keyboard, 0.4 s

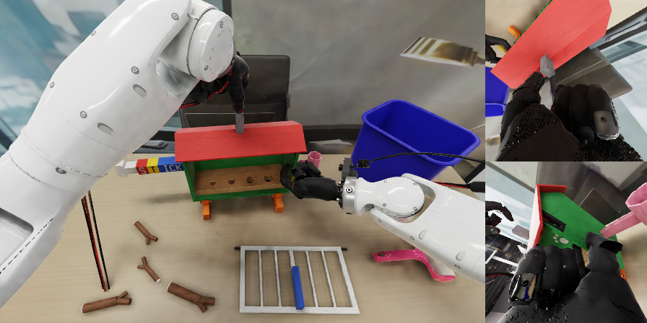R 135 450 412, -11 26 96, 99 0 11, 20, tips -20 -138 202, -15 -160 195, -21 -125 110, -6 -125 109, 8 -117 98. L -16 269 438, 27 96 2, -11 1 99, 38, tips -21 119 207, -8 166 201, -19 123 108, -9 124 94, 8 116 92. Camera 612, 0 72 69, 100 0 0

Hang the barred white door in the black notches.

R> d3 r20 s29 z4 L> z3
